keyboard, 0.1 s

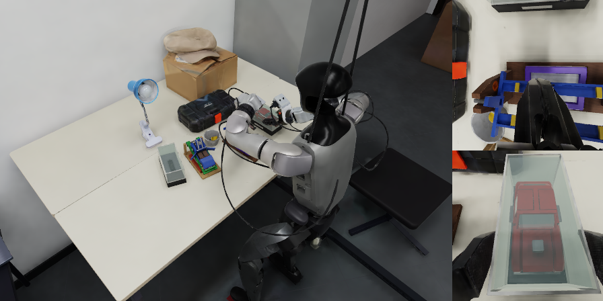R 188 903 1107, -58 55 60, 72 0 70, 82. L 78 865 1015, 12 91 41, 71 21 -68, 0. Camera 961, 0 71 71, 100 0 0

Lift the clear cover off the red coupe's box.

R> s1 x40
